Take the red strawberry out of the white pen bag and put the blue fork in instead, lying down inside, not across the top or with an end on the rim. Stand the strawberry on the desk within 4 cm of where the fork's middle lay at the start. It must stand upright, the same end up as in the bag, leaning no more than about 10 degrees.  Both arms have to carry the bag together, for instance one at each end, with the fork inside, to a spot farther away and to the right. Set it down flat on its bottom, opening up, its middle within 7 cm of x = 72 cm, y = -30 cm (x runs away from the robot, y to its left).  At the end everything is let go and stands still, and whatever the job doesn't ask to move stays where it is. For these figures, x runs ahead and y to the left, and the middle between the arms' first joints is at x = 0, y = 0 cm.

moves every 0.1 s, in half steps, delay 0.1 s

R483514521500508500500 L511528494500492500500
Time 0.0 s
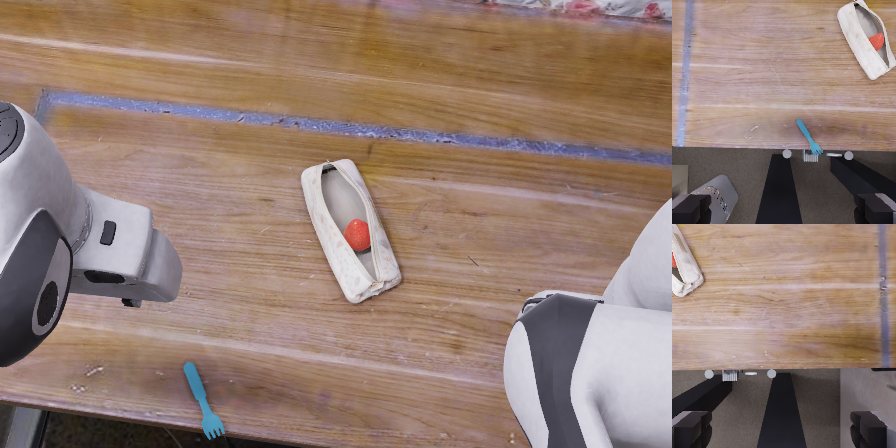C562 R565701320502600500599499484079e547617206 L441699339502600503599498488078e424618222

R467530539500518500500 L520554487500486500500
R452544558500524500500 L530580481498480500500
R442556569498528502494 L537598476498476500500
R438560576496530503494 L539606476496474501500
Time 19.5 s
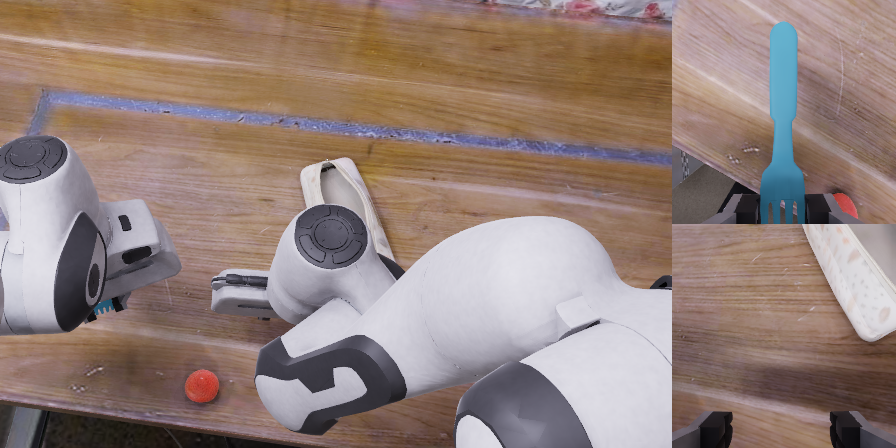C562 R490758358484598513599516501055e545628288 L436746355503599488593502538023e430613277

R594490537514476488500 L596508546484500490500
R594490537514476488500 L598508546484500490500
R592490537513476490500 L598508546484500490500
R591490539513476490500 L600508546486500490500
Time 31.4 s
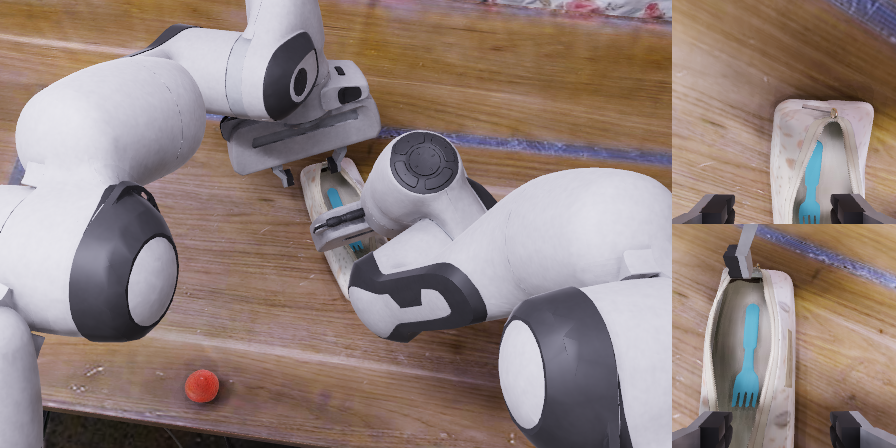C562 R516761390491596527594500533055e554637299 L493762408511594467595500532052e443657328

R494502503
R494502503
R494502503
R494502503
R494502503
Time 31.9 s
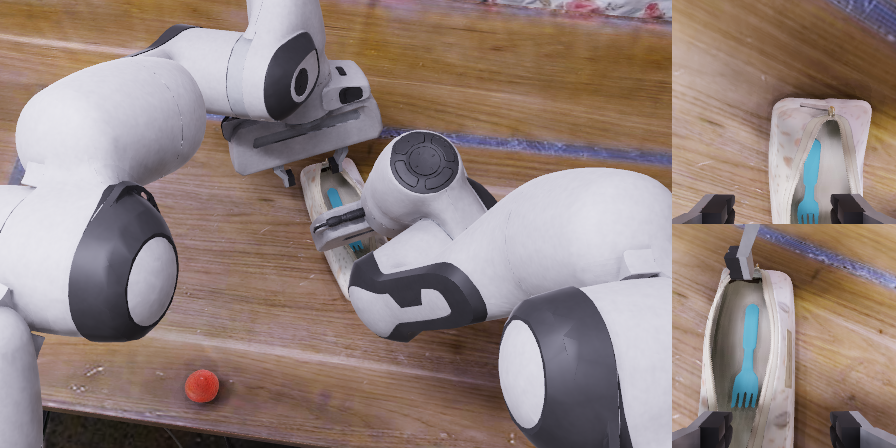C562 R516761390491596526594500533055e554638300 L493761408511594467595500532052e443657328

R494502503
R496502503
R498502502
hold
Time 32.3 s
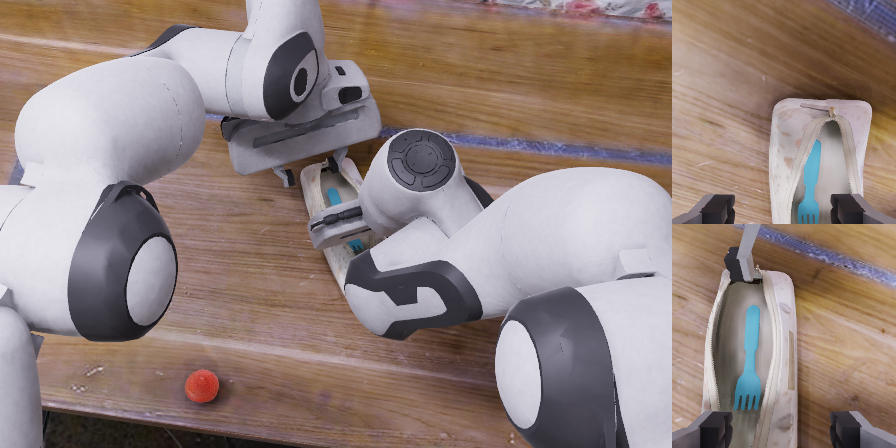C562 R515761390491596526595500532055e553638300 L493761408512594467595500532052e443657328

hold
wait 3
R501520504 L496520503502504502500
R503538510500496500500 L493540505502508502500
R510562513 L488562502500508500500
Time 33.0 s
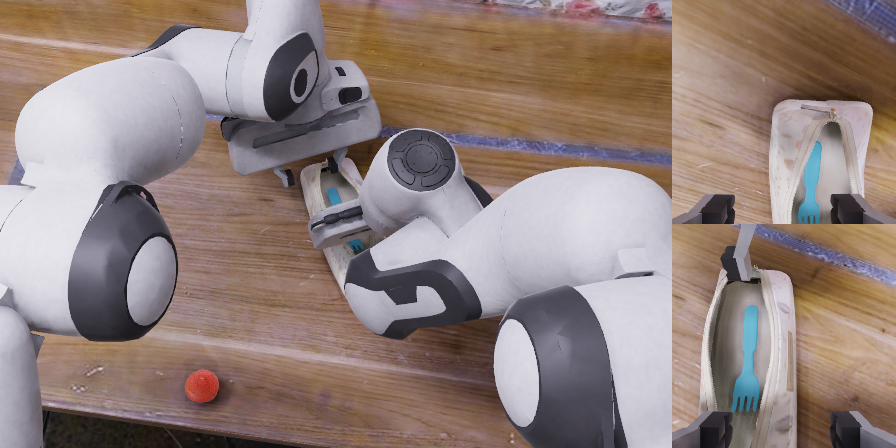C562 R515762390491596526595500531055e553639301 L492763408510594467595500531052e443658329

R512574514 L486574498
R510562513 L486560500
R504540512504494501500 L488536502
R499516510506494499500 L493514505
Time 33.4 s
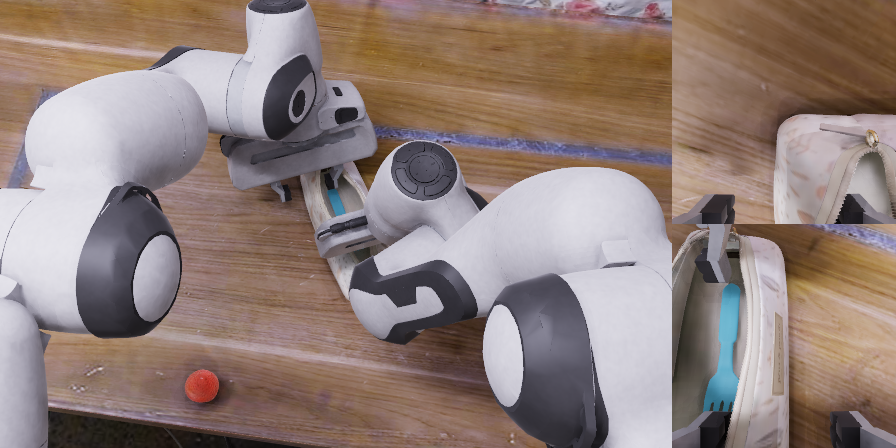C562 R517772391492597523595501530055e552644305 L491773407511594466596500529052e443662330

R498502510506492499500 L495498507
R497494509506492499500 L497494507
R499496506506492499500 L497494505
R501498504506494499500 L496496501
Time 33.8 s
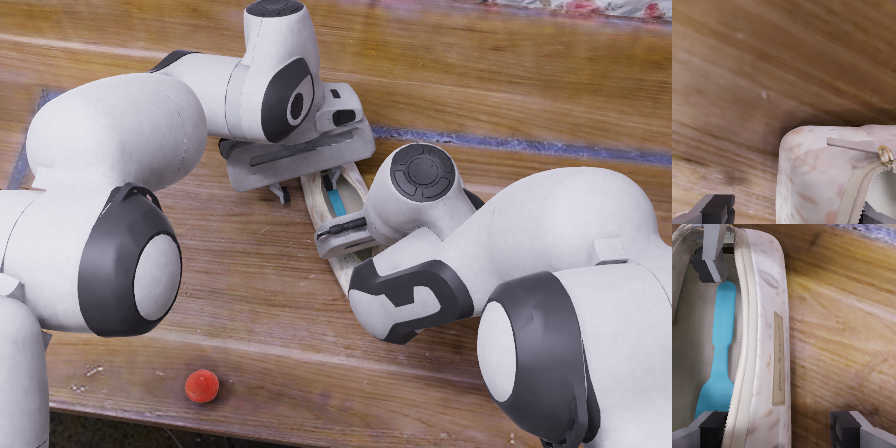C562 R517773392492597524595501530055e552646306 L491773408511594467596499529052e443663331

R500498502506494499500 L496498499
R500498502506494499500 L496498499
R500498502504494501495 L496498499500502502495
R500498502504494501495 L496498499500502502495
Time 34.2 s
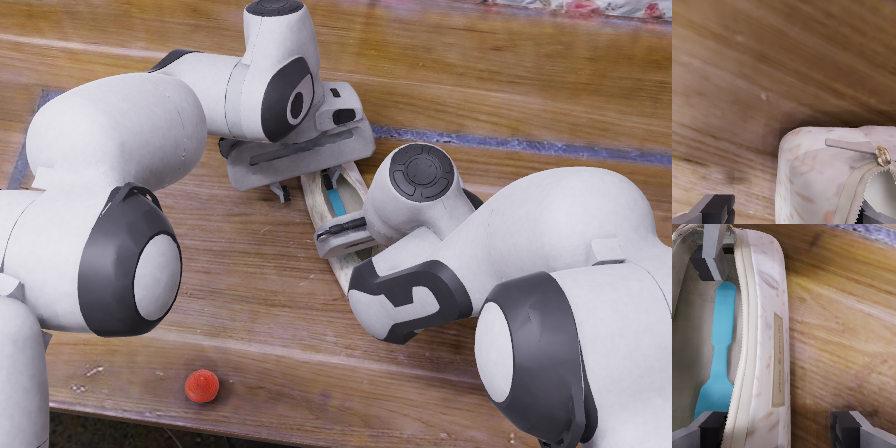C562 R517773392492597524595500531053e551646306 L491773408511594467596499529049e443663331

R500498502504494501492 L496498499500502502492
R500498502504494501492 L496498499500502502492
R500498502504494501492 L496498499500502502495
R500498502504494501492 L496498499500502502492
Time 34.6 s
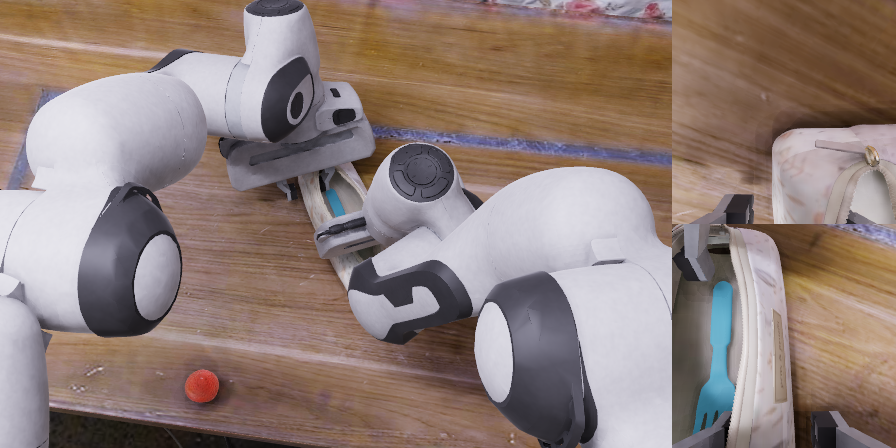C562 R517773392492597524595500531037e552646306 L491773408511594467596499529036e443663331

R502498502504494501492 L496498499500502502492
R502498500504496501492 L498498498500502502492
R502500498502498502492 L498498498500502502492
R501502496500498500492 L500496498500500502492
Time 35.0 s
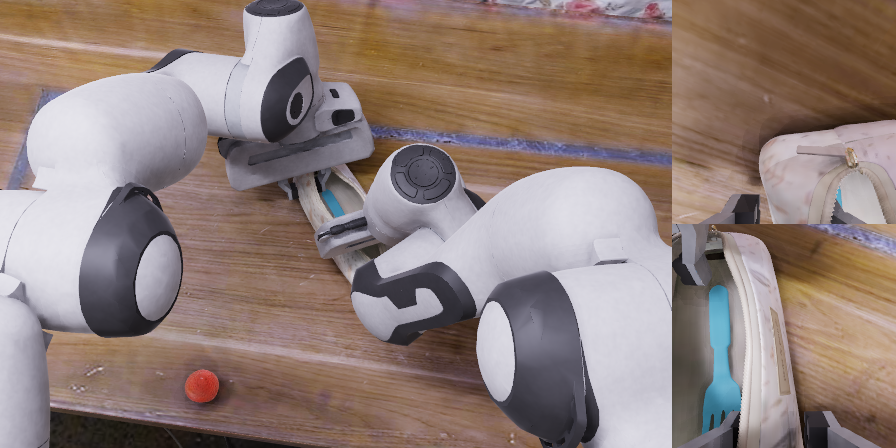C562 R517772393491596526595500532013e552646306 L490773408510594467596500528016e443663331

R499502494500498500495 L502496498500500500493
R497502492500498500494 L501500496500500500493
R497502492500498500495 L501500496500498500494
R495504491498498500495 L501502496498498500495
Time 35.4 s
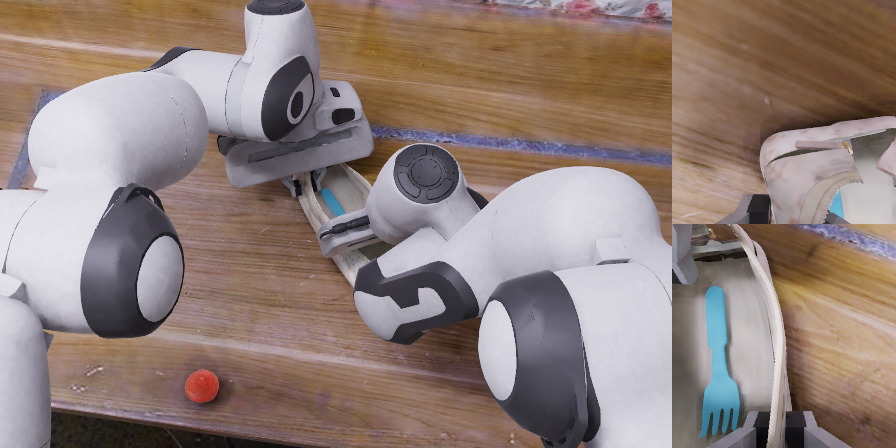C562 R518772393491596527595500532005e552646306 L490772409509594468596500528011e443663331

R495504491 L501504494498498500495
R495504491 L501504494498498500495
R495504491498498500506 L501504494498498500495
R495460491 L501460494498498500506
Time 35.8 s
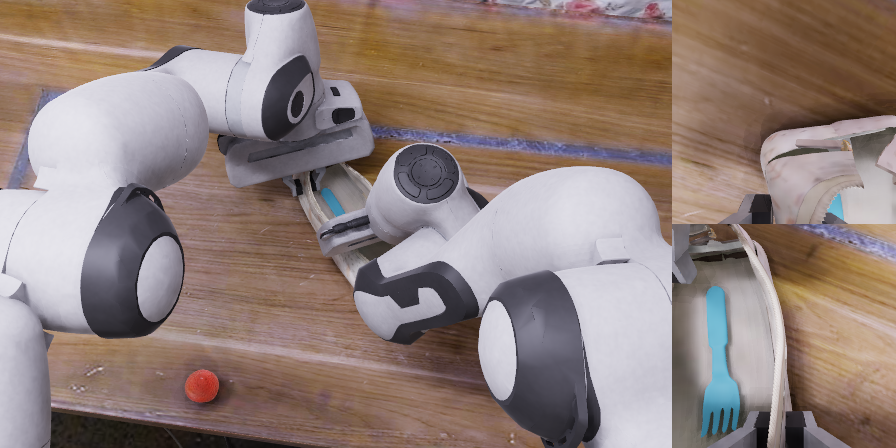C562 R518772393491596527595500532005e553645305 L490772409509594468596500528010e443662330

R495416491 L501416494
R497418490 L503418493
R498430486 L505432491
R497456480 L506460487498496498506
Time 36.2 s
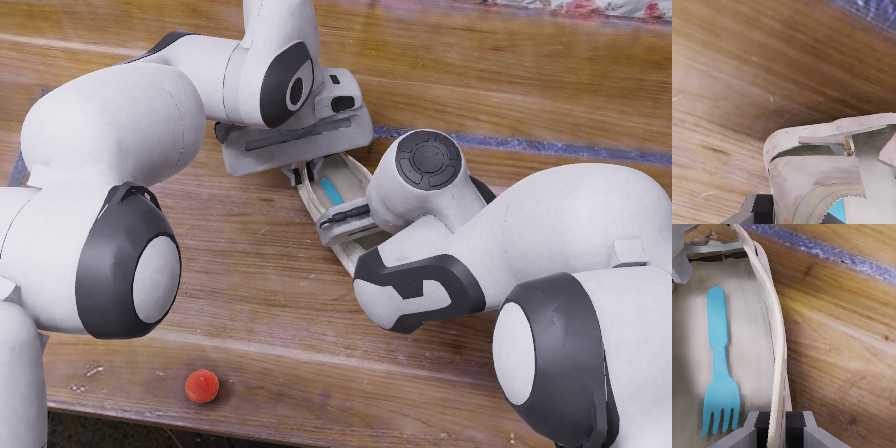C562 R518764395491596527595500533005e554643304 L490764410508595469596501527007e443660329

R496476476 L508482483495496497500
R496488476 L507492481495496497500
R497488478 L508494483495496497506
R497486480 L508490487495496497500
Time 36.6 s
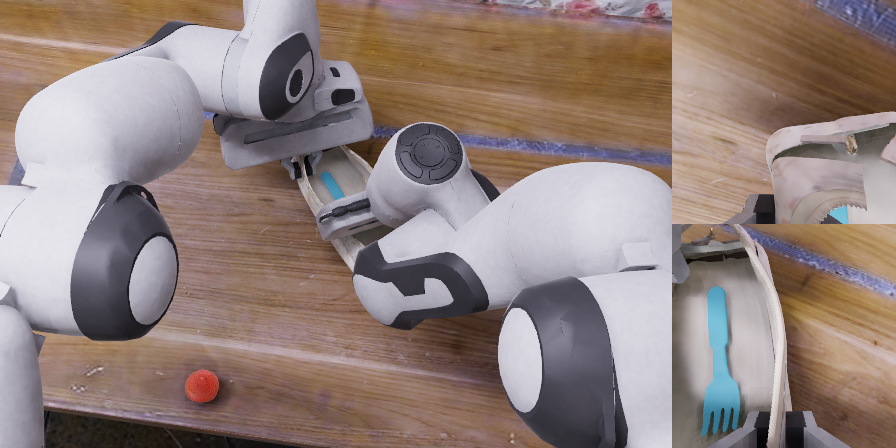C562 R518763394491596527595499533005e554641302 L490763410508594468596501526006e443658328

R495484482 L508490489497496496500
R495484482 L508490489497496496500
R495484482 L508488489497496496500
R495484482 L508488489497496496500
R495484482 L508488489497496496500
R495484482 L508488489497496496500
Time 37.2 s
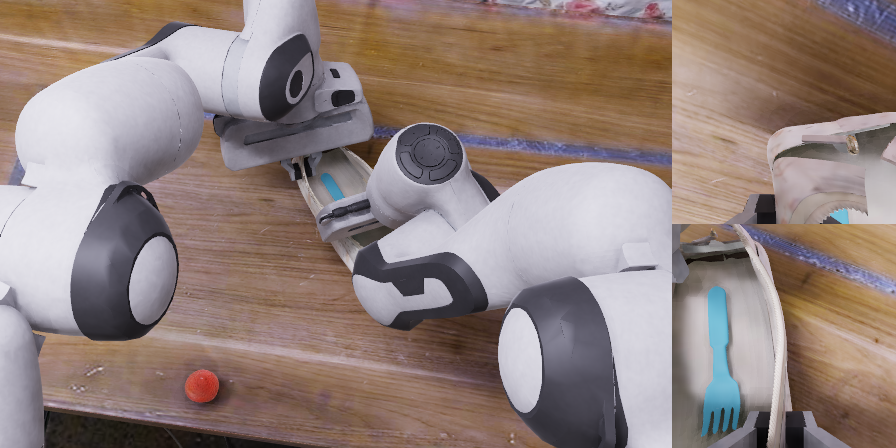C562 R517763394491596526595500532005e554641302 L489763409508594468596501526005e443658328

R498486486 L509488491497496496500
R499488490 L507490493497496496500
R497492492 L507492495497496496500
R497496492 L505496495
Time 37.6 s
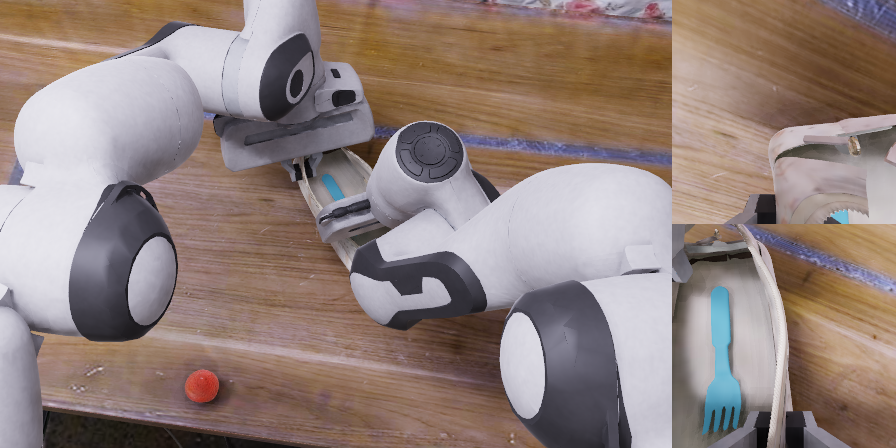C562 R518762393491596526595500533005e554639301 L490762409508594467596501526005e443657328

R495498495 L505496495
R495498495 L506496497
R495496497 L506496497
R495496497 L506496497
R495496497 L506496497
R495496497 L506496497
R495496497 L506496497
R495496497 L504496497
R495498497 L504496499
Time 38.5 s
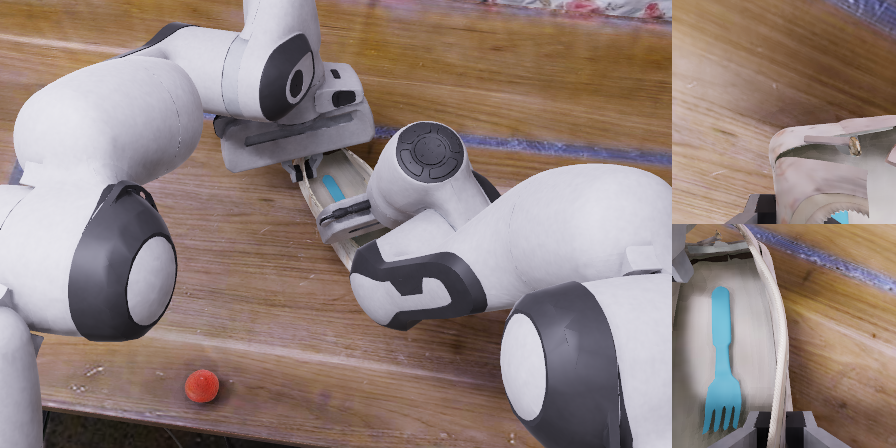C562 R518761392491596526594500533005e554639301 L490762408509594467596501527005e443657328

R496498499 L504496499
R496500499 L504498499
R496502499 L504498499
R496502499 L504498499
L504498501
L506498501
L506498501
L506498501
L506498501
L506498501
L506498501
R526502510500488500500 L528498500500486500500
R554500520500476500500 L550498499500476500500
